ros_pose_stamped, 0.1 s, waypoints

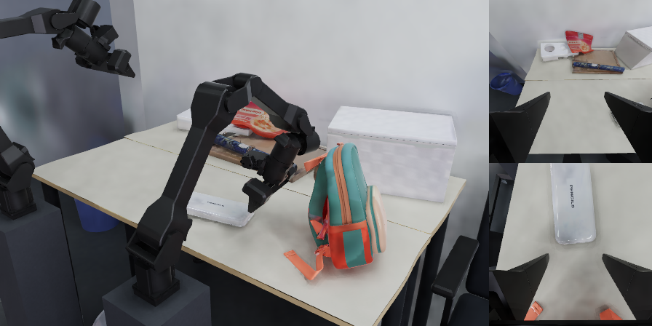R 385 -214 67, -8 39 -92, 99 15 -3, 86. L 353 244 345, 77 -1 -64, -2 -100 0, 86. Camera -426 -775 601, 73 55 -40, 60 -80 0
right_pose: {position: {x: 0.3846, y: -0.2138, z: 0.0671}, orientation: {x: -0.639, y: -0.742, z: -0.121, w: 0.162}}
right_gripper: {position: 0.0860}
left_pose: {position: {x: 0.3535, y: 0.2440, z: 0.3449}, orientation: {x: 0.904, y: -0.008, z: 0.427, w: 0.004}}
left_gripper: {position: 0.0858}

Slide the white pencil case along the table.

right_pose: {position: {x: 0.3850, y: -0.2128, z: 0.0682}, orientation: {x: -0.638, y: -0.744, z: -0.121, w: 0.160}}
left_pose: {position: {x: 0.3533, y: 0.2442, z: 0.3449}, orientation: {x: 0.904, y: -0.007, z: 0.427, w: 0.004}}
left_gripper: {position: 0.0860}
